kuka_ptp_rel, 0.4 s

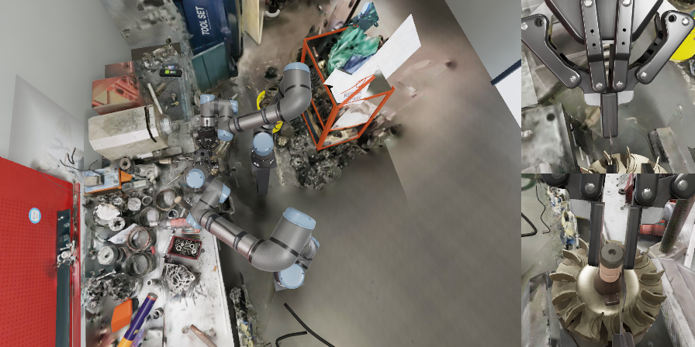R joints -102 -70 -141 -54 139 -94, 311 -342 1061, 20 73 -65, 98 -16 13, 2. L joints -132 -106 -97 -46 62 57, 310 -286 1097, -8 -56 -83, -97 24 -7, 18. Camera 125 226 2312, -6 -31 -95, -98 19 0

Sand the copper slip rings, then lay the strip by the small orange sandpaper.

R: PTP_REL {A1 2.42, A2 0.62, A3 -0.65, A4 2.83, A5 -0.26, A6 3.68}
R: GRIP(0.0)
L: PTP_REL {A1 0.07, A2 0.08, A3 -0.08, A4 -0.04, A5 -0.02, A6 0.07}
L: GRIP(0.3)
